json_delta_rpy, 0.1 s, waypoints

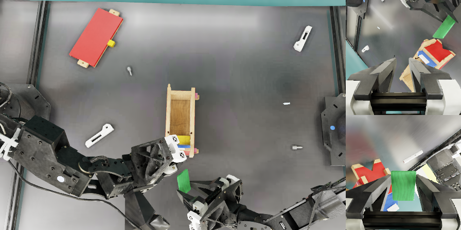R -170 -13 84, 31 75 -59, -57 64 52, 34. L -115 17 213, 20 -66 -73, -39 63 -68, 18. Camera -173 14 812, 25 2 -97, 3 -100 -1

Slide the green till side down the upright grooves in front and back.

{"right": {"position": {"x": 7.3, "y": 2.5, "z": -1.8}, "rotation": {"roll": -0.4, "pitch": -1.3, "yaw": 0.7}, "grip": 0.00}, "left": {"position": {"x": -22.8, "y": 6.7, "z": -40.0}, "rotation": {"roll": 5.2, "pitch": -10.2, "yaw": -14.2}, "grip": 0.31}}
